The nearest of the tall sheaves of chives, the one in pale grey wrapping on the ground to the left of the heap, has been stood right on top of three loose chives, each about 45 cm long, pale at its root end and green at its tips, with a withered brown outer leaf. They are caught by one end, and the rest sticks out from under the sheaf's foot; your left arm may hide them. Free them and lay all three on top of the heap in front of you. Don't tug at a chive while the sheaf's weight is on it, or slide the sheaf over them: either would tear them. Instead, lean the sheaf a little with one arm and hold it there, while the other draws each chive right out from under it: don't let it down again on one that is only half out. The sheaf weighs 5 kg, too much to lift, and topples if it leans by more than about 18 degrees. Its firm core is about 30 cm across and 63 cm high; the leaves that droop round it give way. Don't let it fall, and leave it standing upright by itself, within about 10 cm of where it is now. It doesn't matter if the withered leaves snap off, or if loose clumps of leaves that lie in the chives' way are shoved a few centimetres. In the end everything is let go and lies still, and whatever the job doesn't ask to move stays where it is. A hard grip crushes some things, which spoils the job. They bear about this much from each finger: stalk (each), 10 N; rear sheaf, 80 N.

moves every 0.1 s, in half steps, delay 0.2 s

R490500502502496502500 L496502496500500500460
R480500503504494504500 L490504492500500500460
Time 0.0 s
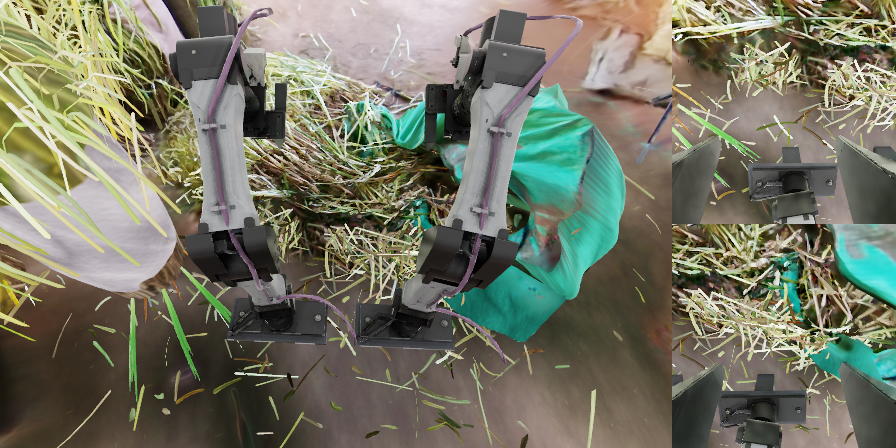C561 R557631370505586550600499493087 L461632373502588547600498500087

R454500508508486508500 L481510479502500498465
R425498512513476513500 L469510469504502498488
R405494513517470519500 L466506460508504496493
R398488507519470521500 L468504460512508499500
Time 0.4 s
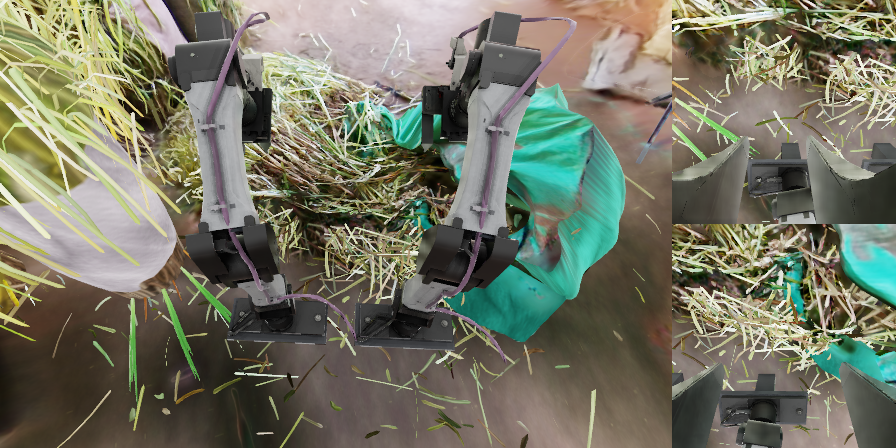C561 R554633371502587550600500496087 L459635371502590544600497502040

R410486506517474521500 L475504469512508499500
R408488504517472521500 L477508469510510498500
R406490505517470521500 L475512469510510498500
R412490502515472521500 L479512473510510500500
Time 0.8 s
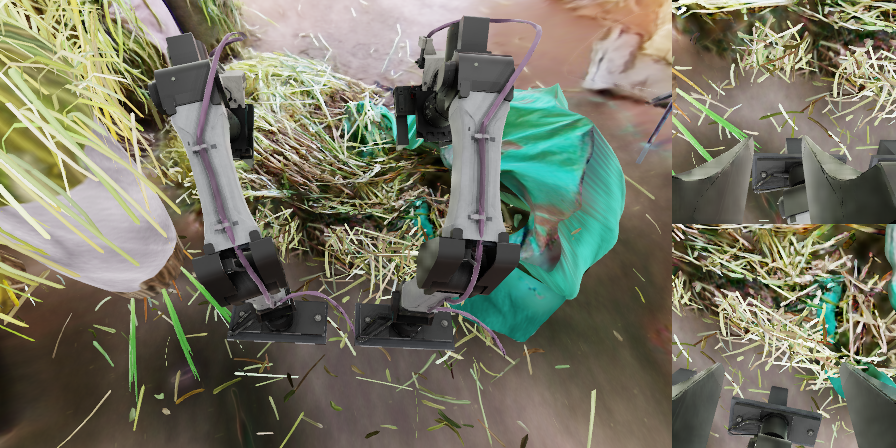C561 R539633375485582556599508513087 L452638364503589545600495504036

R410488498515472521500 L479512473510510502500
R406488499515470523500 L477514471510510502500
R414488496515472521500 L479514475510510502500
R412488494513472521500 L479516475510510502500
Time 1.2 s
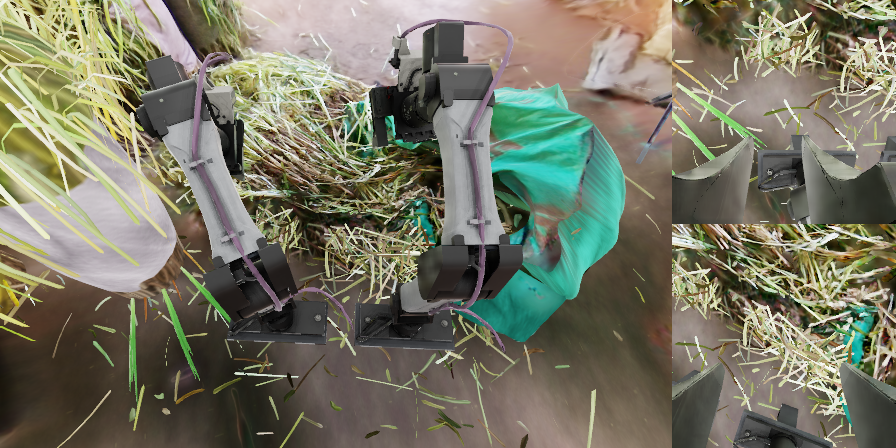C561 R527634377472577558595514527087 L448641359503589545600494504036

R408488494515470521500 L477520473510510502500
R414486492513472521500 L481518475510510502500
R414488488511472521500 L481518477510512502500
R408486488513470523500 L479520475510510504500
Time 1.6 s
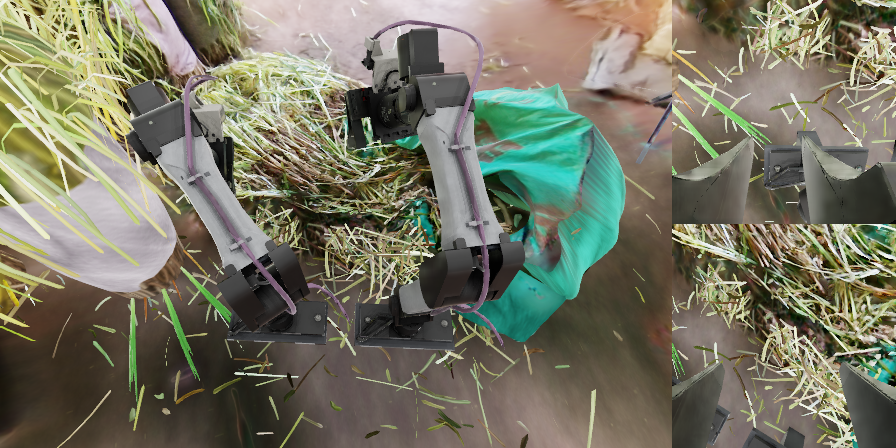C561 R514635379458570558589519542087 L443646353503589546600494505036

R417486486513472521500 L481520479510510504500
R415488482511470521500 L481520477510510504500
R411486482513470521500 L479522477512510505500
R417484480511472521500 L481520479512510507500
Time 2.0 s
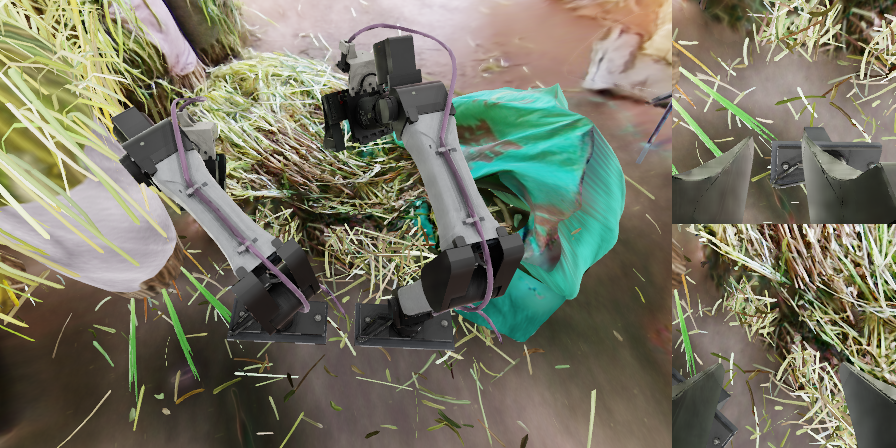C561 R501635380444562555580523555087 L439651348504589546600493504036

R417488478511470521500 L483522479512510507500
R413488478511468521500 L481524479512510507500
R419490476509470518500 L483522481510510506500
R417494474507470518500 L483522481510510506500
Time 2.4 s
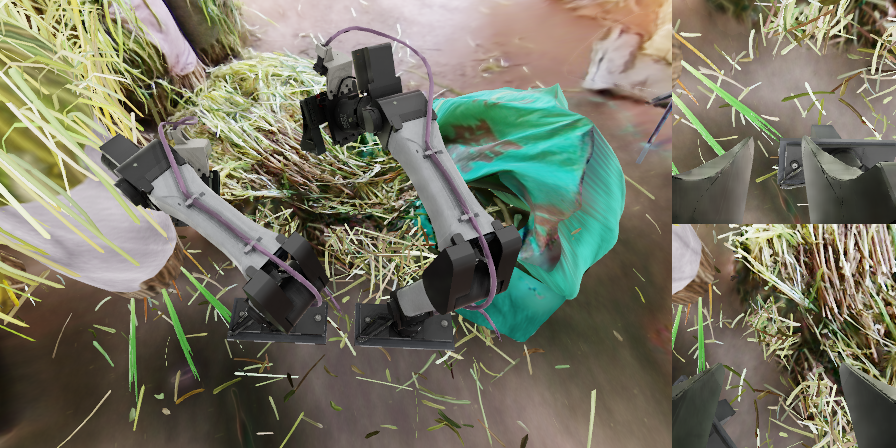C561 R488635380432553551569525568087 L436657342503588547600494505036

R413500478507468518500 L481524479512508507500
R419506478505470516500 L483522481512508507500
R417510476505470514500 L483522481512508509500
R413508472507470516500 L481524479512508509500
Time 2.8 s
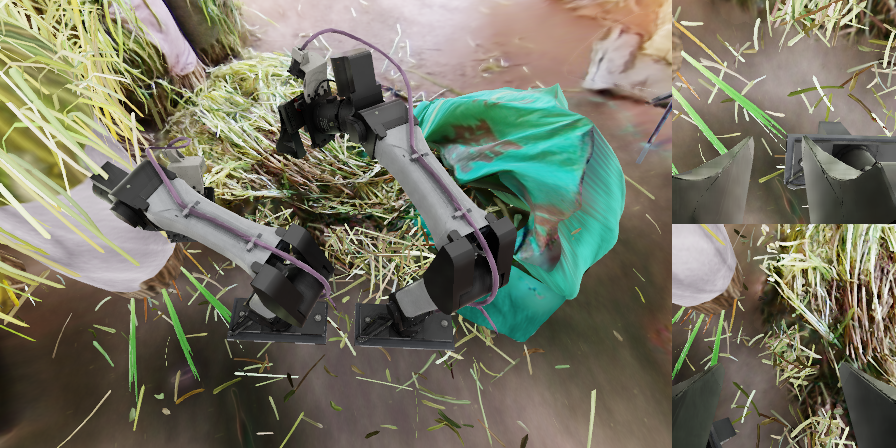C561 R475633379420542544556524579087 L433662337503588548600493505036

R421506472505472514500 L483522481512508509500
R421508468503470514500 L483522481512508509500
R417508470507468516500 L481524481512508509500
R423508468505470514500 L483522483512506509500
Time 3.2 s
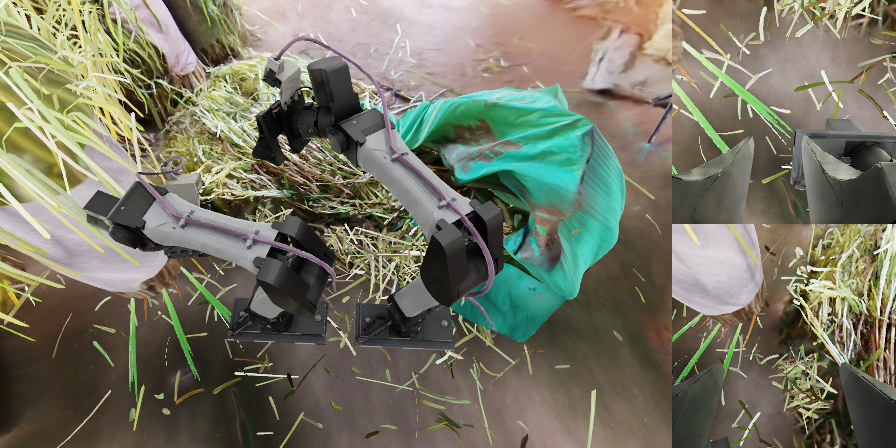C561 R462634377412532534542522588087 L430668332502587549600494506036

R424512462505470514500 L481524483512506509500
R420510462507470516500 L479526481512506509500
R428510462505472512500 L481524483510506506500
R428518460505472512500 L481526481512506507500
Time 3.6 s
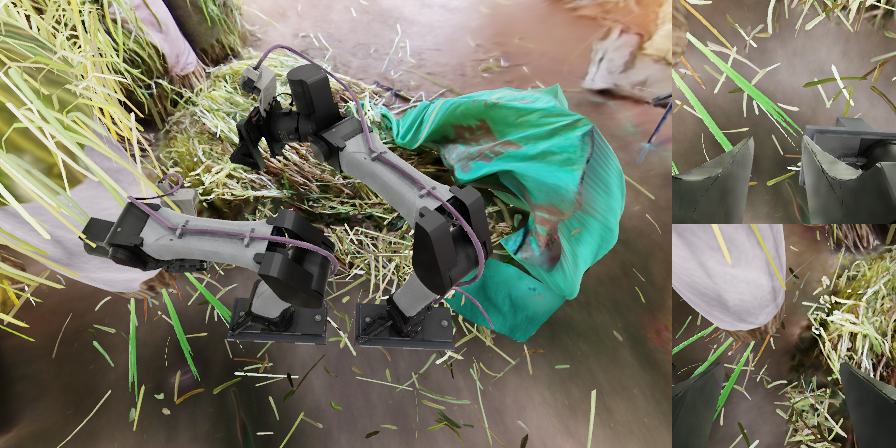C561 R449633374405521524527518594087 L427672327500586551600496507036

R422514460509470514500 L477528479512506507500
R430514461507472512500 L479524481512506507500
R430520457505472512500 L475524481512504509500
R426516456509472514500 L473526477514502511500
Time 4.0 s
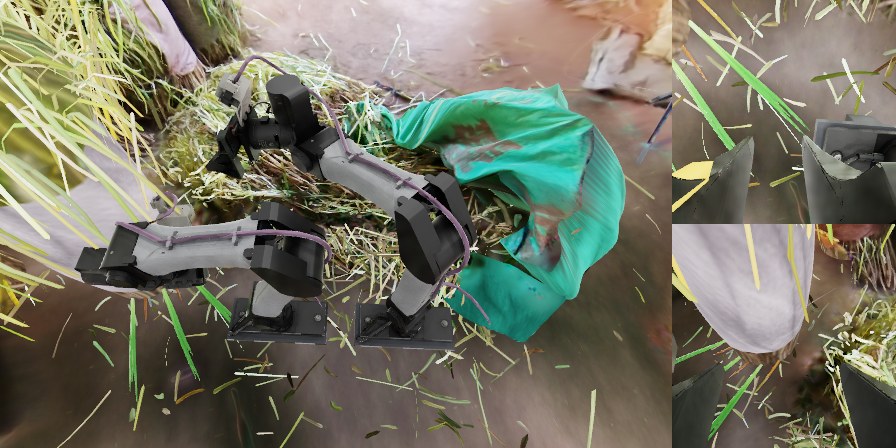C561 R437634370401511512513512598087 L425678322499585553600496508036

R436516459507474512500 L475524479512502509500
R432520459504476508500 L471528475512502509500
R426512462506478510500 L461532468514502511500
R439500469506482510500 L469524474512502509500
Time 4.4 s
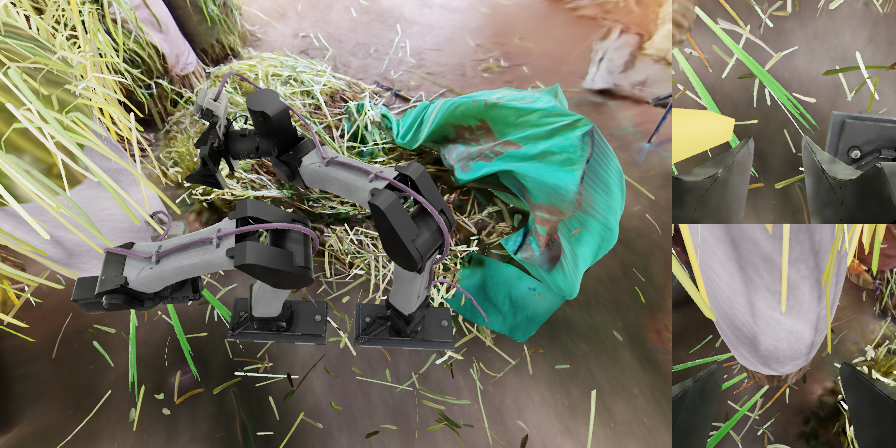C561 R425637366400503500500507600087 L421683317497583555599497510036

R443488475506488508500 L463526472514502509500
R443476483506492508500 L451528468514498511500
R445472485506494508500 L451526468512498511500
R448478490504496508500 L446520467511498513500
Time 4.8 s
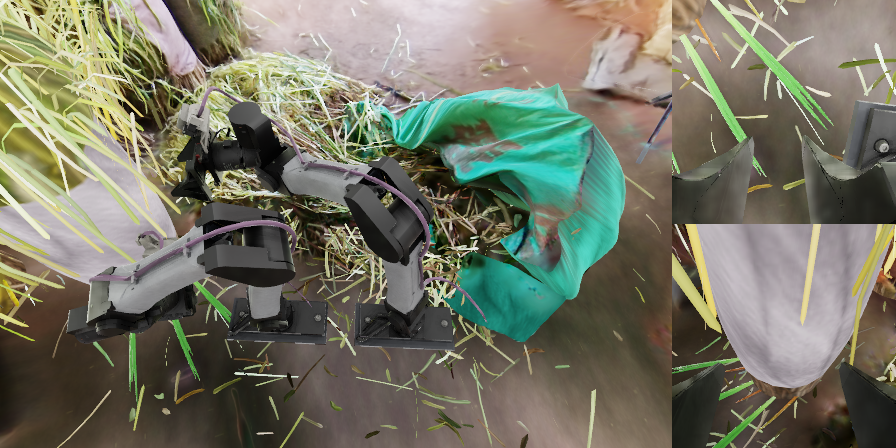C561 R416641362400501492492506600087 L417688310495581558599497513036

R452482494504500506500 L432518463511496515500
R456480498502500506500 L424518460509496516500
R458480496 L420518460509494514500
R462480496 L418520460507494514500
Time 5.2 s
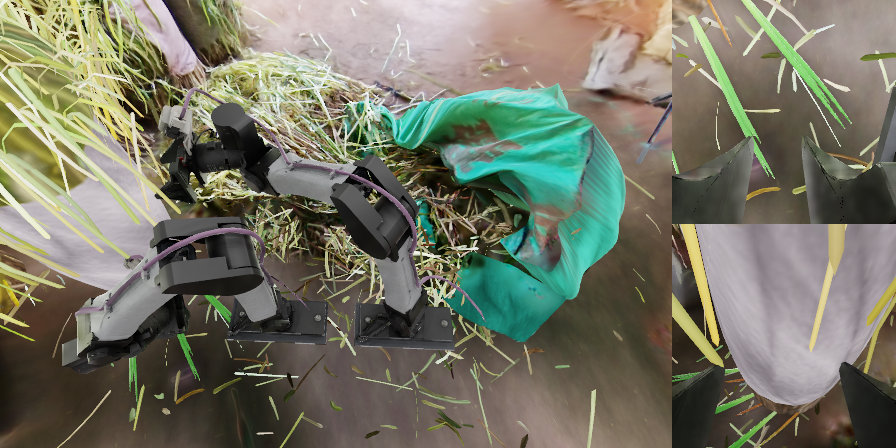C561 R408641359401500488488504599087 L409696303492579561598496517036

R464484498 L418520462507494512500
R466484496 L418524466508494510500
R466482496 L413526468508492510500
R468482494 L415526470508492510500
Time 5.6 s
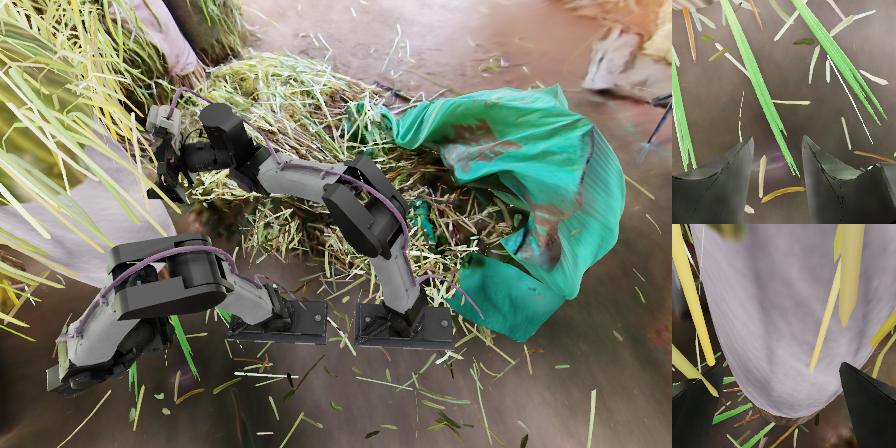C561 R404640359401499488488503599087 L401702298490578562598497520036

R468478494 L417528474508490508500
R468478494 L415532478508490506500
R468476494 L417534480508488504500
R466476492 L417540486508488502500
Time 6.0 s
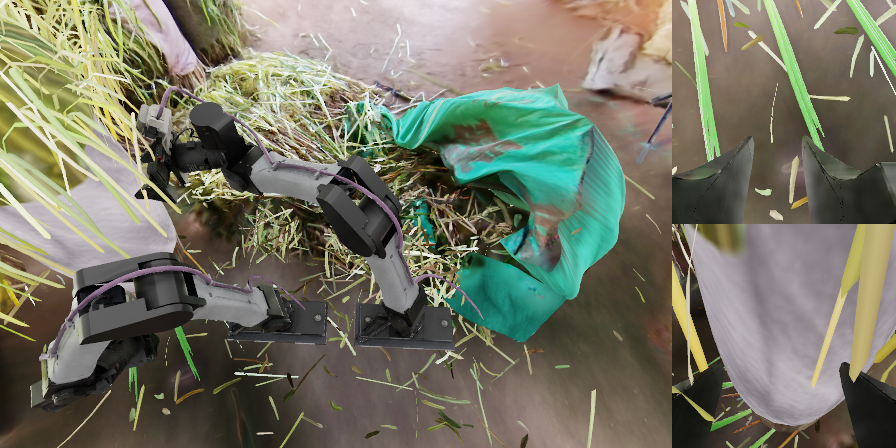C561 R401639359401499488488504599087 L389709293487577563597498522036

R464474492 L416542490508488502500
R468476492 L432530495508490502500
R468476494 L446524505508494502500
R466476494 L449522512508496504500
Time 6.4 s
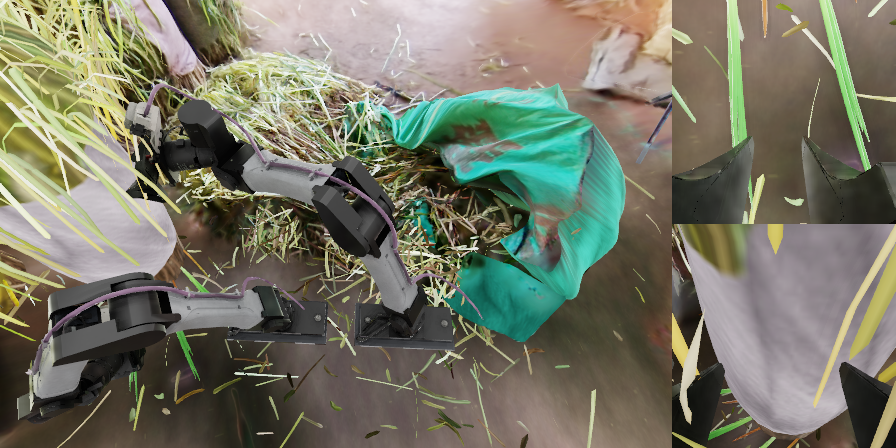C561 R397637358401499488488504599087 L379718289484576563596497528036

R462474492 L453522516506498506500
R460474490 L463520520506498504500
R459474488 L469518521506498504500
R459474488504502504500 L469518521506498506500
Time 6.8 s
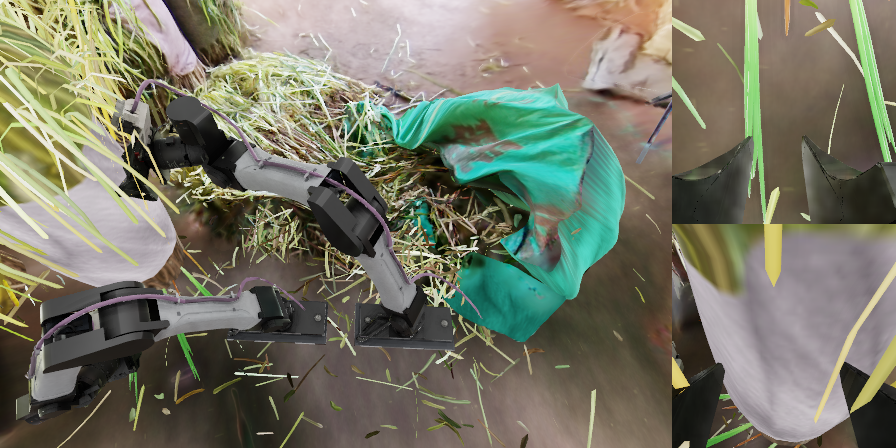C561 R393635357401500488488505599087 L374724289484576563595496530036

R468478490504502504500 L473510517506498504500
R470478491504502504500 L477508519508500504500
R469478488504502506500 L477510519508500504500
R467476488504502506500 L475510517506500504500
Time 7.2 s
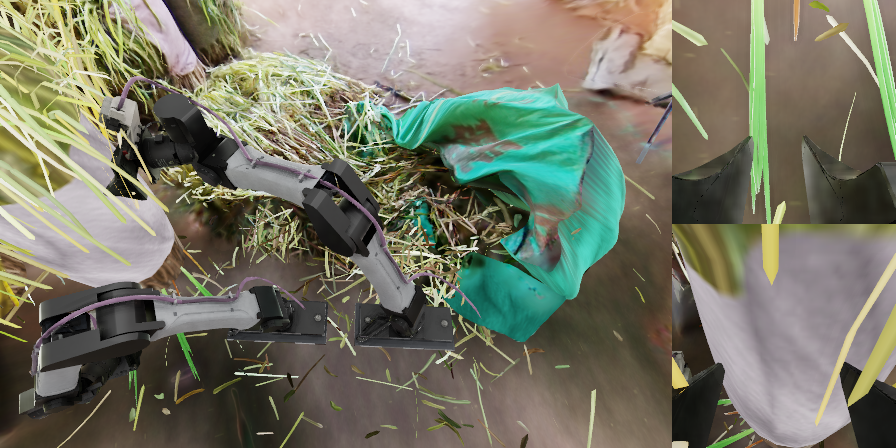C561 R390634357401501488488505599087 L373727290483576562595497530036

R467478486506502506500 L475510519506500504500
R467476486506502506500 L473508517506500506500
R469478484506500506500 L475508515506500506500
R469478482506500508500 L477506515506500504500
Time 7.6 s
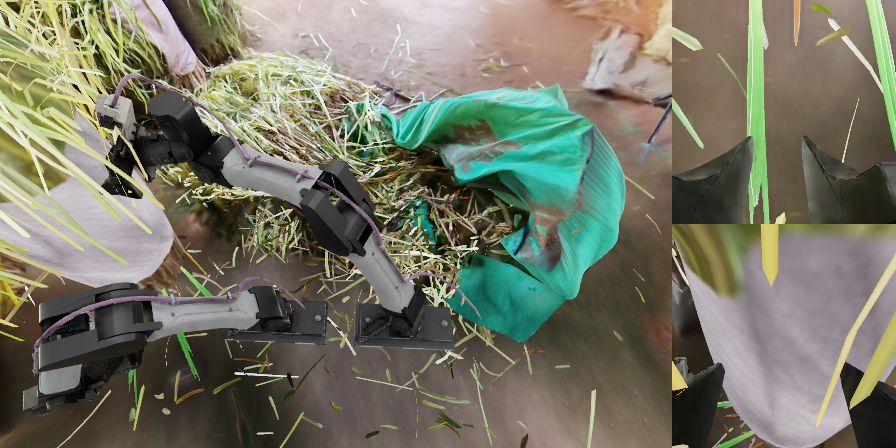C561 R388633357401502489489506599087 L372729292483576563595496530036

R471478481506498508500 L479504515506500504500
R473480479506498508500 L479500513506500504500
R475480479506498506500 L477496511506500506500
R477482477506498506500 L479496511506500506500
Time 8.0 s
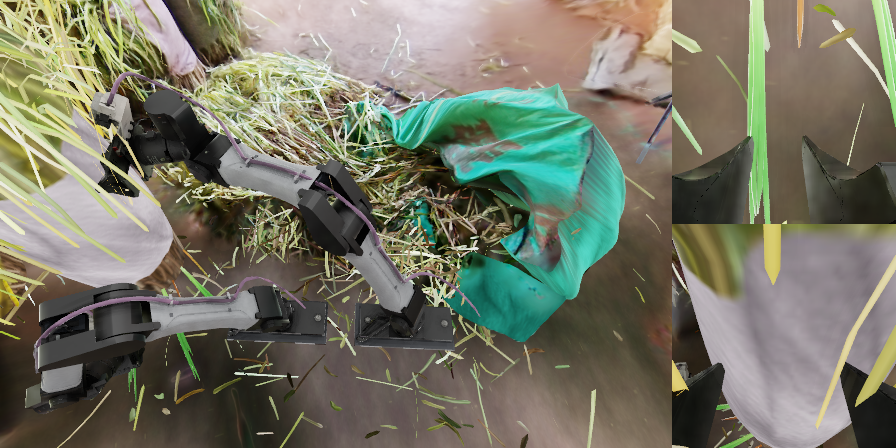C561 R387632358400501490490506599087 L371731292483576563595496530036

R477482477506496506500 L479496511506500506500
R477482475506496508500 L479496511506500504500
R477482475506496508500 L484496509506500504500
R477482475506496506500 L488496507
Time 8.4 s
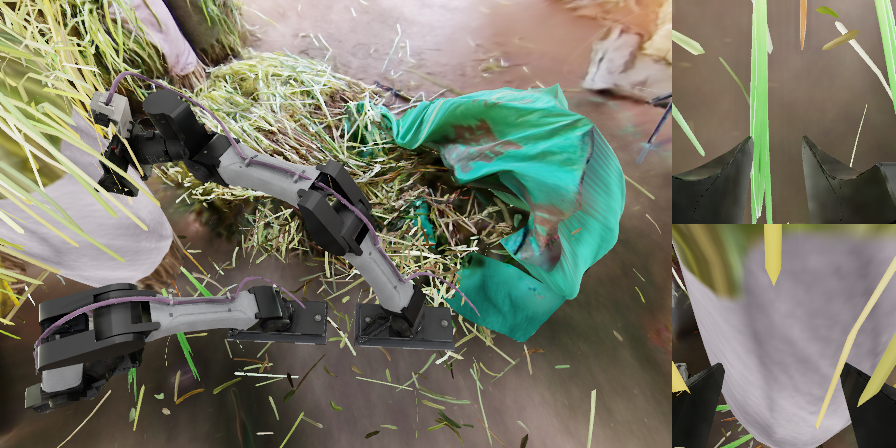C561 R386632358400501491491506599087 L371731292483576563595497530036

R477482475506496506500 L494496504
R477482475506496508500 L496498502
R477482475506496508500
R479482475506496508500
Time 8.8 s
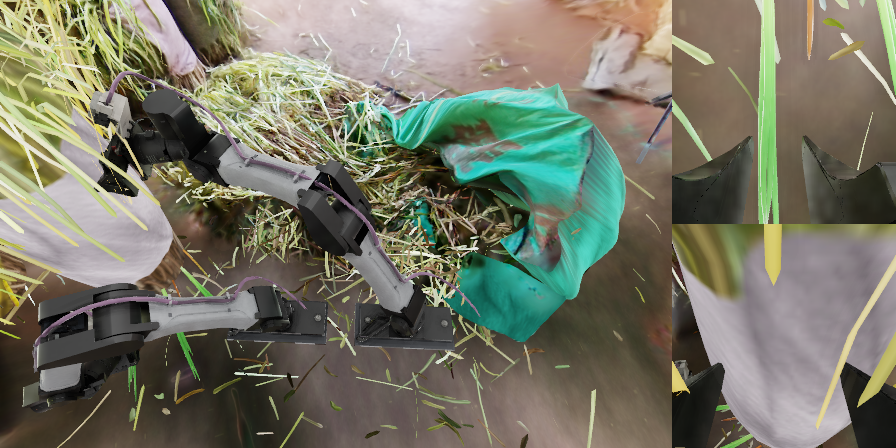C561 R386632358400502491491506599087 L369730294481574565595497530036

R479484475506496506500
R475482475506496508500
R473480475506498508500
R465478474506500510500
R459474474505502512500
R451472472505502516500
R447470469505504516500
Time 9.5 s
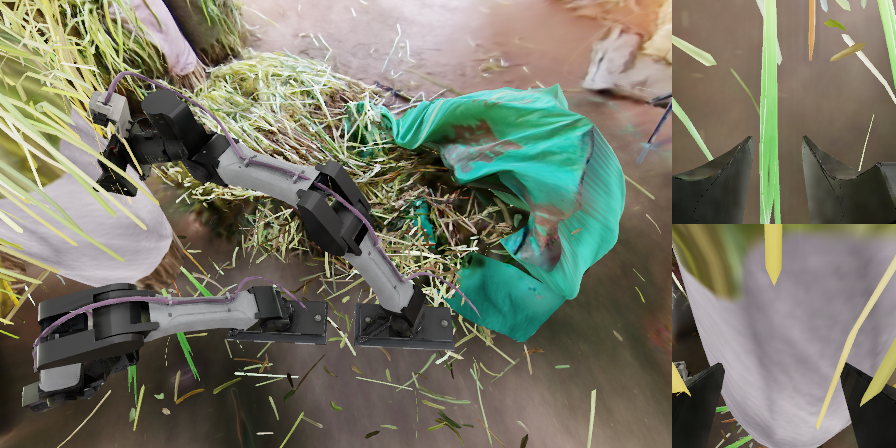C561 R386632359400501492492506600087 L369730294481574565595498530036

R446472465505504516500
R446472463503502516500
R446472459503500516500
R448472455503500516500
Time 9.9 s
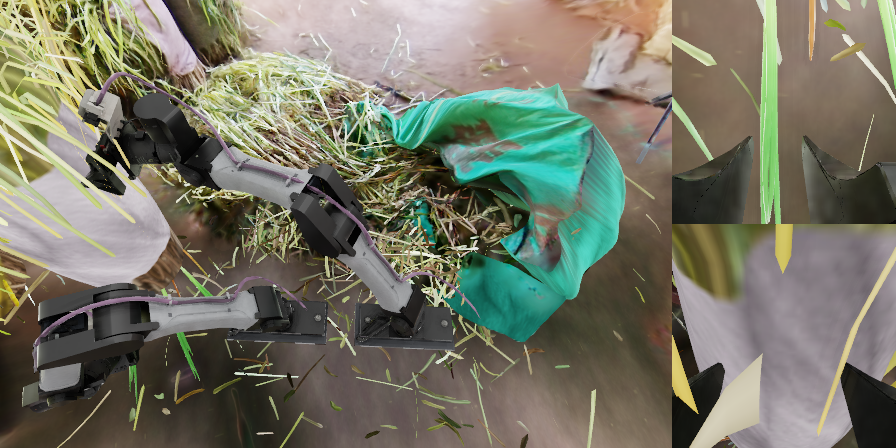C561 R380630360400496499499504600087 L369730294481574565595498530036

R450474450503498514500
R453476446501494514500
R459478446501492512500
R461480442501490512500
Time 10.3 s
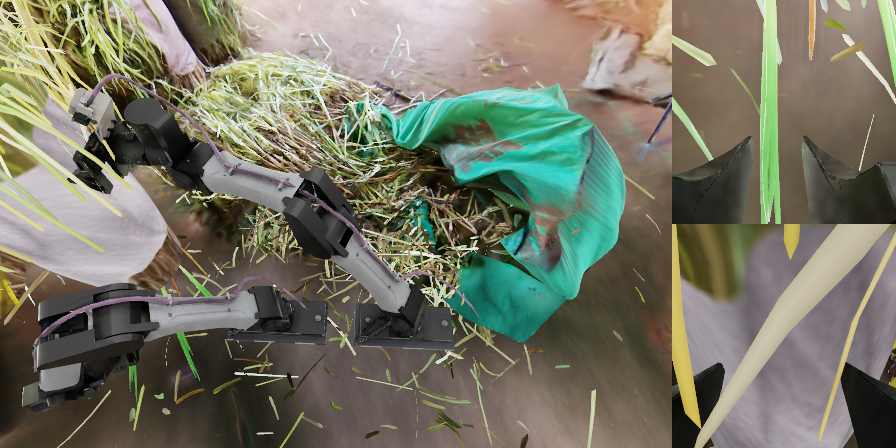C561 R376629361400492504504504600087 L369730294481574565595498530036

R461482440502490510500
R461482440502488510500
R461482438502488510500
R461482434502488510500
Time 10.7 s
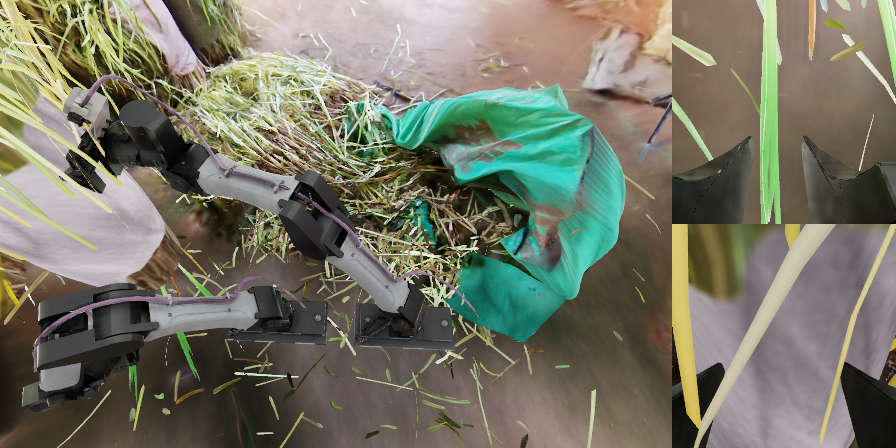C561 R374627362401488506506503600087 L369730294481574565595498530036

R465484434502486508500
R467486434502486508500
R471488435502486508500
R473488435502484506500
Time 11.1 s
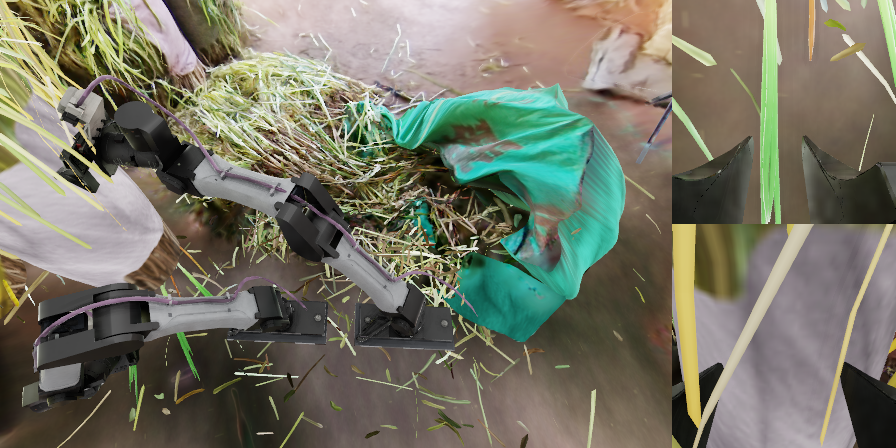C561 R372626362401486507507503600087 L369730294481574565595498530036

R475490435500484506500
R475490435500484506500
R475490435500484504500
R475490435500484504500
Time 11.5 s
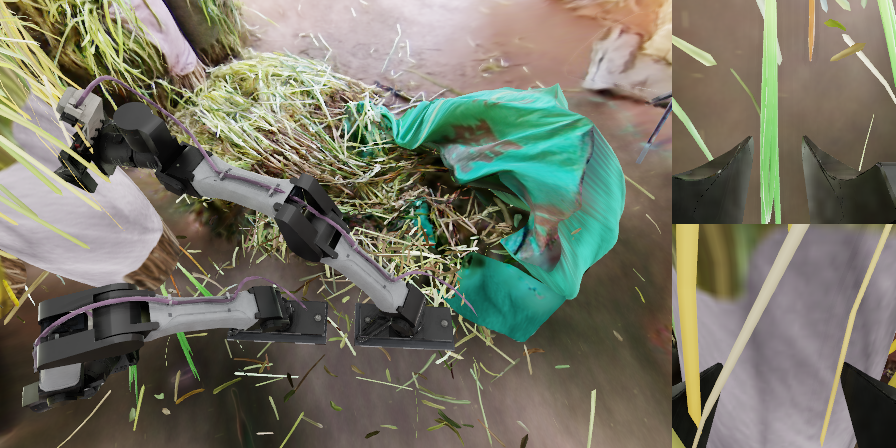C561 R371626362401485507507503600087 L369730294481574565595498530036

R475490435502484504500
R477490435502484504500
R477490435502484504500
R477490435502484504500 L500502502
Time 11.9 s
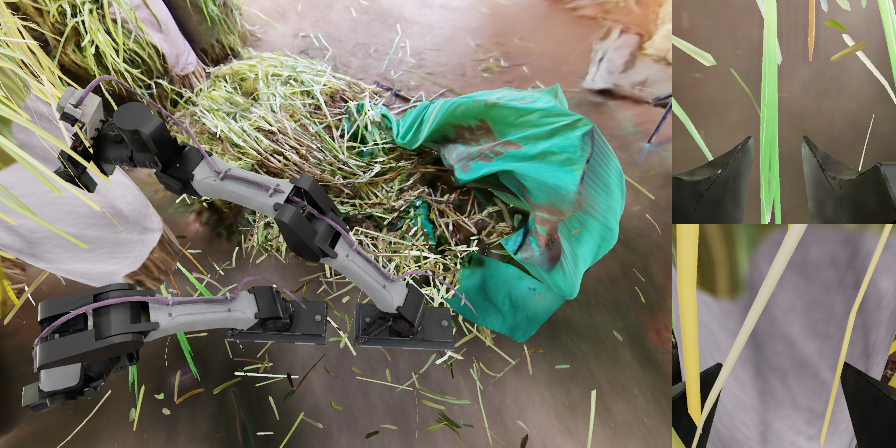C561 R371626362401485507507503600087 L369730294481574565595498530036

R477490435502484504500 L498502506
R477490435502484504500 L495504512
R477490435502484504500 L497504516
R477490435502484504500 L499506516
R477490435502484504500 L501506516
R477490435502484504500 L503508516
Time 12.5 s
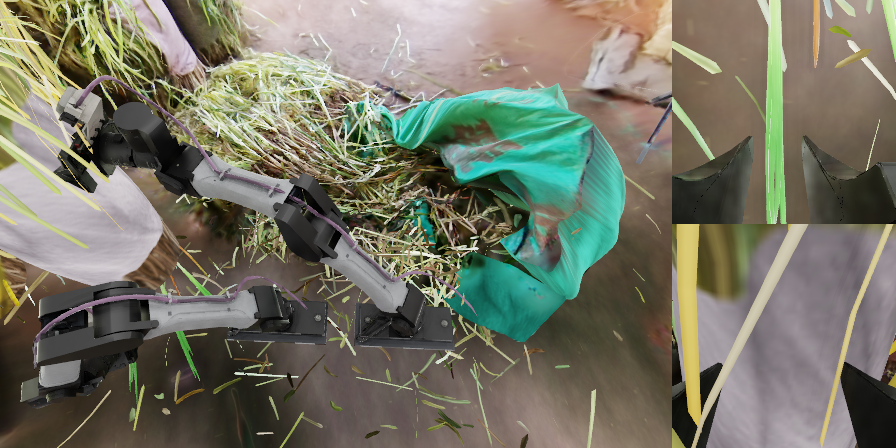C561 R371626362401485507507503600087 L367730295480574564596500530036

R477490435502484504500 L505508516
R477490435502484504500 L505510516502500494500
R477490435502484504500 L507512518502500494500
R477490435502484504500 L505512516
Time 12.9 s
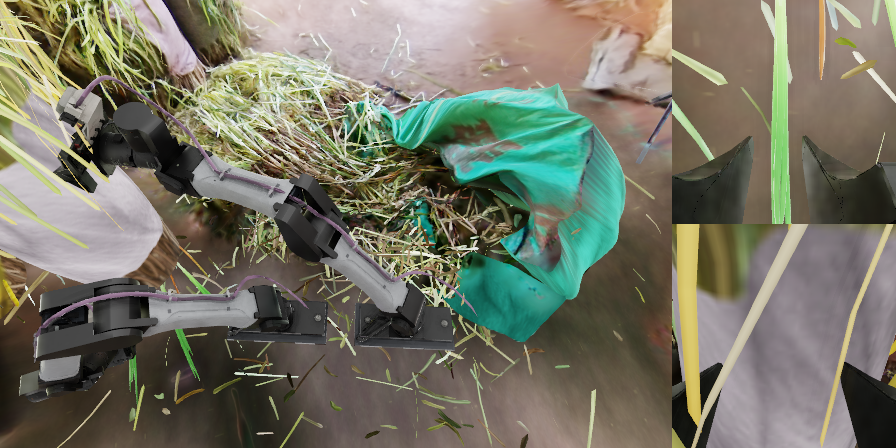C561 R371626362401485507507503600087 L366730298480574564596500529036

R477490435502484504500 L503510516
R477490435502484504500 L503510516
R477490435502484504500 L505510514
R477490435502484504500 L508516510
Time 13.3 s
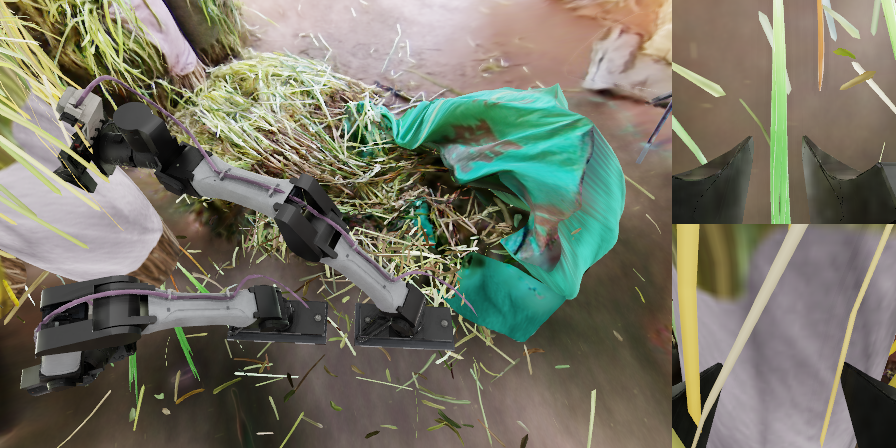C561 R371626362401485507507503600087 L365731300481574564596500529036

R477490435502484504500 L510522508
R477490435502484504500 L510520504
R477490435502484504500 L512520505
R477490435502484504500 L510520504
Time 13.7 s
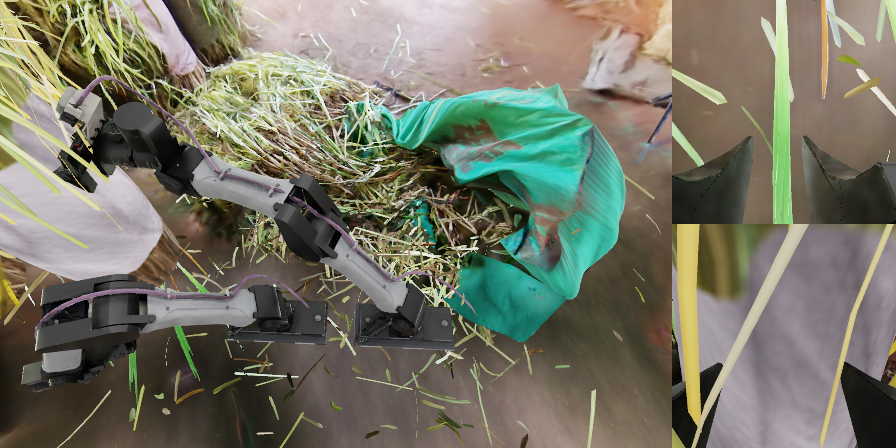C561 R371626362401485507507503600087 L364733301481574564596500529036

R477490435502484504500 L510520504
R477490435502484504500 L512522505
R477490435502484504500 L512522505
R477490435502484504500 L512520505
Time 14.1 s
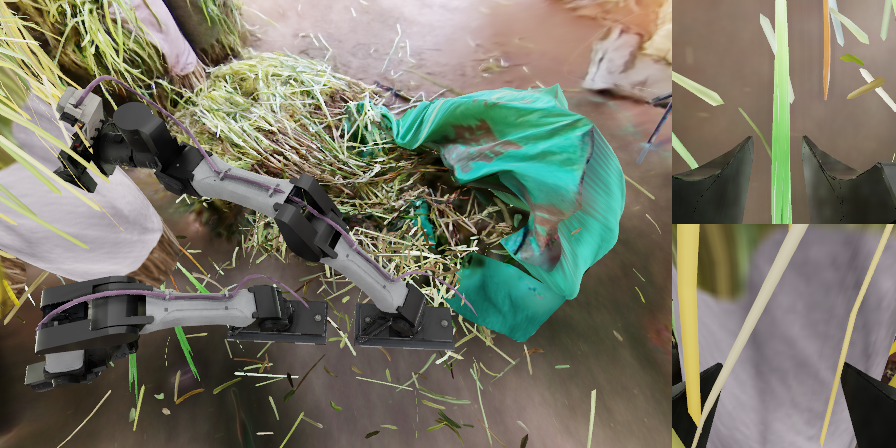C561 R371626362401485507507503600087 L364735301481574564596499529036

R477490435502484504500 L500500500500500500500
R477490435502484504500
R477490435502484504500
R477490433502484504500
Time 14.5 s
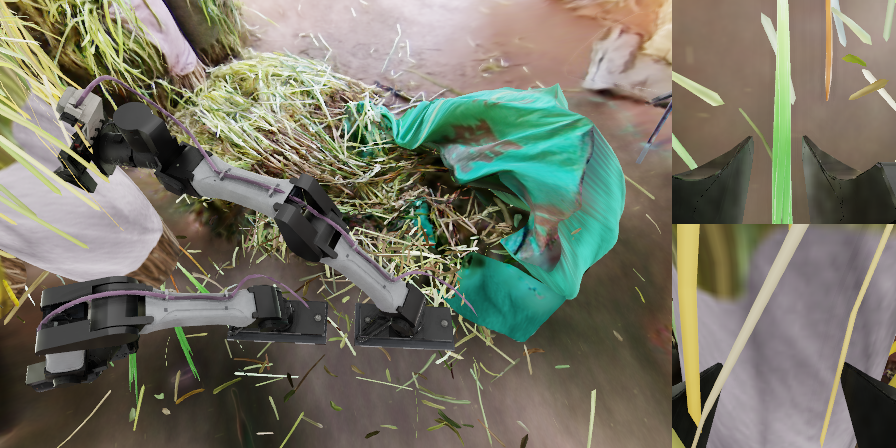C561 R371626362401485507507503600087 L364735301480574564595499530036

R477490435502484504500 L500500500500500500480
R477490435502484504500 L500500500500500500480
R477490435502484504500 L500500500500500500488
R477490435502484504500
R477490435502484504500
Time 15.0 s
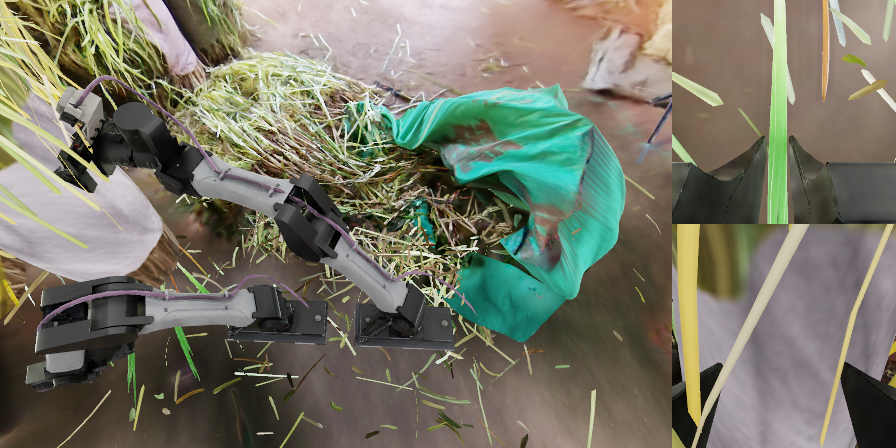C561 R371626362401485507507503600087 L364735301480574564595499530017

R477490435502484504500
R477490435502484504500
R477490435502484504500
R477490435502484504500
R477490435502484504500
R477490435502484504500
R477490433502484504500
R477490435502484504500
R477490435502484504500
R477490435502484504500
R477490433502484504500
R477490433502484504500
R477490435502484504500
R477490435502484504500
R477490435502484504500
R477490433502484504500
R477490433502484504500
R477490435502484504500
R477490435502484504500
R477490433502484504500
R477490433502484504500
R477490435502484504500
R477490433502484504500
R477490433502484504500
R477490435502484504500
R477490433502484504500
R477490433502484504500
R477490435502484504500
R477490433502484504500
R477490433502484504500
R477490433502484504500
R477490435502484504500
R477490433502484504500
R477490433502484504500
R477490433502484504500
R477490433502484504500
R477490433502484504500
R477490433502484504500
R477490433502484504500
R477490433502484504500
R477490433502484504500
R477490433502484504500
R477490433502484504500
R477490433502484504500
R477490433502484504500
R477490433502484504500
R477490433502484504500
R477490433502484504500
R477490433502484504500
R477490433502484504500
R477490433502484504500
R477490433502484504500
R477490433502484504500
R477490433502484504500
R477490433502484504500
R477490433502484504500
R477490433502484504500
R477490433502484504500 L500498500500500500509
R477490433502484504500 L500498500500500500509
R477490433502484504500 L502498500500500500494
R477490433502484504500 L502498500500500498489
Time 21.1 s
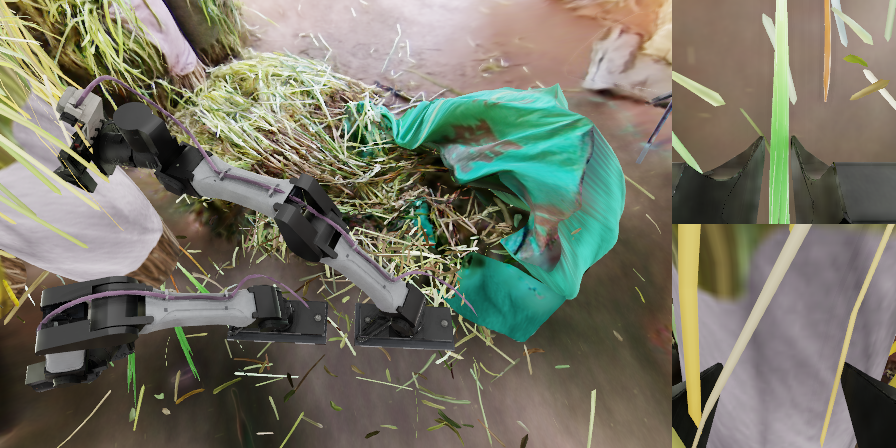C561 R371626362401485508507503600087 L364735301480574564595500530022

R477490433502484504500 L502498500500500498493
R477490433502484504500
R477490433502484504500
R477490433502484504500
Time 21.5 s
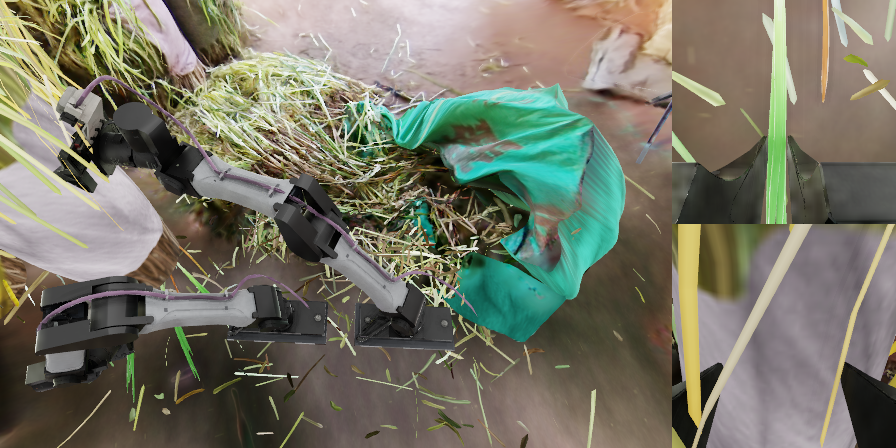C561 R371626362401485508507503600087 L364735301480574564595500530014

R477490433502484504500
R477490433502484504500
R477490433502484504500
R477490433502484504500
R477490433502484504500
R477490433502484504500
R477490435502484504500
R477490433502484504500
R477490433502484504500
R477490433502484504500 L498500500500500502508
R477490433502484504500 L498498500500500502508
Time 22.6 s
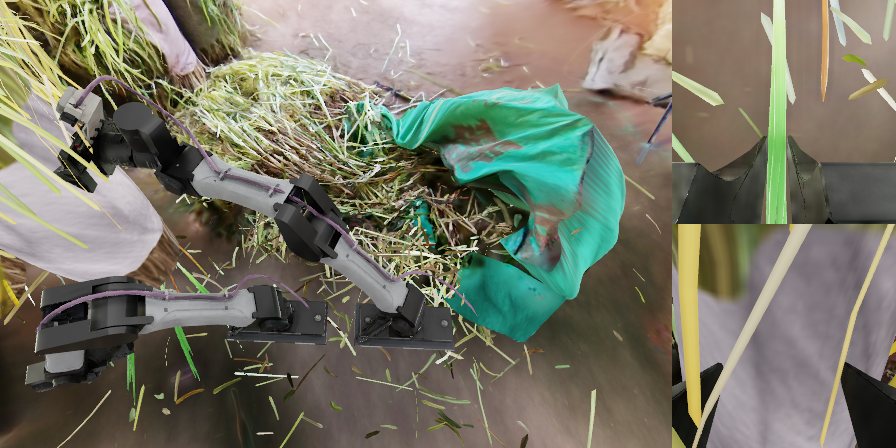C561 R371626362401485508507503600087 L364735301481574564595499530014

R477490433502484504500 L498500500500500502506
R477490433502484504500
R477490433502484504500
R477490433502484504500
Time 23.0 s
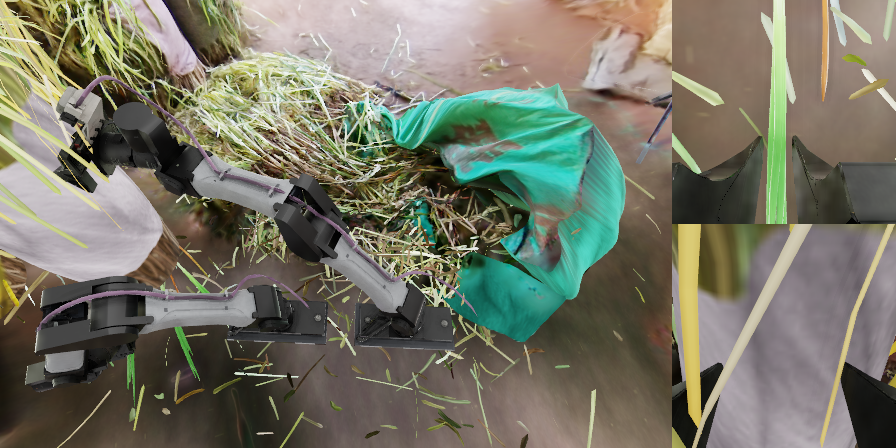C561 R371626362401485508507503600087 L364735301481574564595499530022

R477490433502484504500 L502500502500500500489
R477490433502484504500 L502500502500500500489
R477490433502484504500 L502500500500500500493
R477490433502484504500
R477490433502484504500
